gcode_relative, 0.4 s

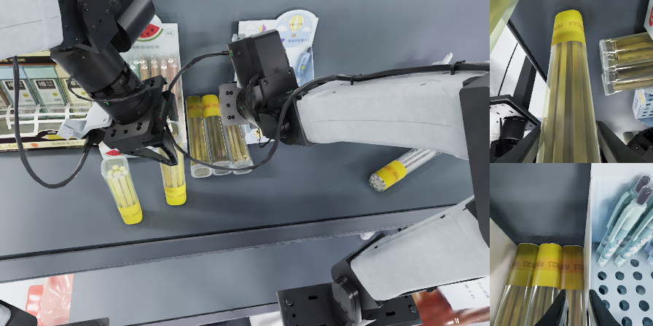R 361 -113 101, 78 7 -62, 7 -100 -3, 17. L 227 14 142, -10 -43 -90, 98 -22 -1, 38. Camera -85 -10 546, 55 -16 -82, -17 -98 8

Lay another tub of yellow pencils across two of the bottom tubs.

T1 G91 G1 X-25.3 Y-35.6 Z12.3 A-3.9 B6.5 C9.6 S17.0
T2 G91 G1 X0.8 Y-0.9 Z30.3 A3.6 B-3.9 C-3.8 S0.0
